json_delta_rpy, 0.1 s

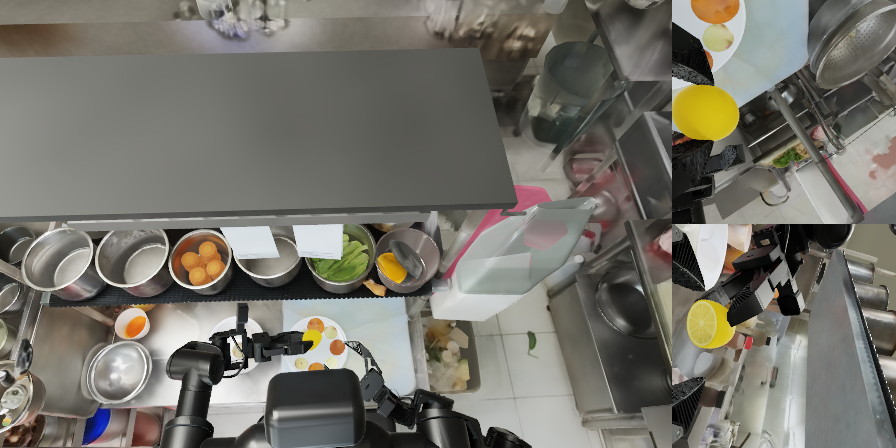R 263 -33 165, 64 75 17, 71 -66 25, 78. L 298 26 153, 15 -96 -24, -54 -29 79, 47. Camera 41 -37 1411, 45 -2 -90, -3 -100 0

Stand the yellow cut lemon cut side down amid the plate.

{"right": {"position": {"x": 2.5, "y": -16.6, "z": 2.9}, "rotation": {"roll": -0.7, "pitch": 1.7, "yaw": -0.4}, "grip": 0.83}, "left": {"position": {"x": 0.1, "y": 0.1, "z": -10.3}, "rotation": {"roll": 5.8, "pitch": -3.8, "yaw": -0.1}, "grip": 0.45}}
